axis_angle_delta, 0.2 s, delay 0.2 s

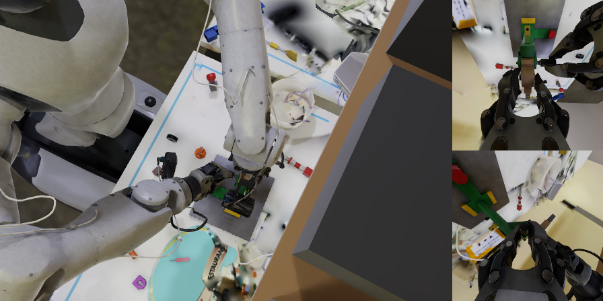R 395 -39 201, 37 68 -63, -6 69 72, 15. L 449 -13 229, 0 1 -100, -100 -4 0, 27. Camera 508 -254 1199, -13 26 -96, 90 44 0

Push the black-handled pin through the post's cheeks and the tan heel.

right position: 1.0 0.0 0.0; rotation: -0.06 -0.62 -0.78 0.5; gripper: 0.0
left position: 0.0 0.0 0.0; rotation: 0.99 0.15 -0.03 0.1; gripper: 0.0
